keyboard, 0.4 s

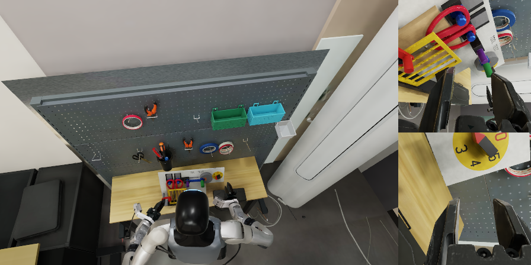R 162 1154 425, -18 26 95, 28 -91 30, 32. L -189 1113 324, 45 21 87, 50 -86 -5, 36. Camera 1328, 0 82 57, 100 0 0

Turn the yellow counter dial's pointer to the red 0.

R> a29 r18 w13 i2 q7 l30
